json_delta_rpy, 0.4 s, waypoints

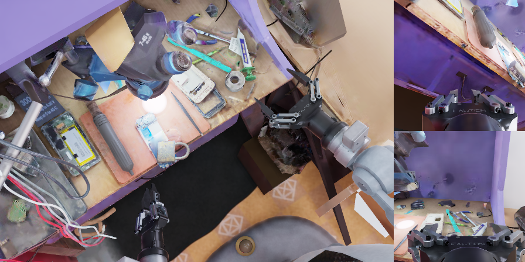R 427 -209 105, 96 15 -23, 16 -99 1, 101. L 402 144 -68, 80 -40 -45, -2 -77 64, 24. Camera 226 121 1025, 21 -14 -97, -55 -83 0

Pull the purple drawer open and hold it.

{"left": {"position": {"x": 1.9, "y": -2.2, "z": -13.5}, "rotation": {"roll": -1.8, "pitch": 1.7, "yaw": 0.0}, "grip": 0.23}}
